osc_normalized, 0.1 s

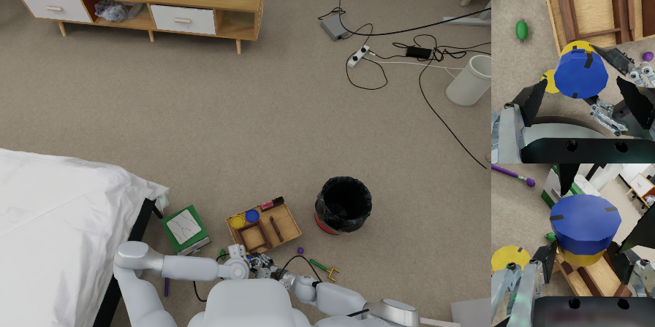R 329 -10 176, 50 78 -36, 80 -27 53, 60. L 310 -2 211, 29 -15 -95, 16 -97 20, 85. Camera 46 -5 1562, 50 0 -87, -3 -100 -1

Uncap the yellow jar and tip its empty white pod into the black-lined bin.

[0.000, 0.000, 0.000, 0.000, 0.000, 0.000, 0.63, -0.003, -0.001, -0.002, 0.000, 0.000, 0.000, -0.70]
